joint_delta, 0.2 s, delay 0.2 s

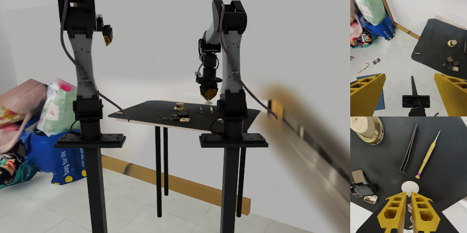R joints 6 104 76 -56 1 -11, 354 -193 80, 11 1 -99, 29 -96 3, 8. L joints 14 76 98 -83 7 12, 273 277 319, 49 0 -87, 1 -100 0, 94. Camera -806 -43 312, 96 0 -27, 0 -100 0

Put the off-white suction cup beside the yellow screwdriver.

R418588605475499482495
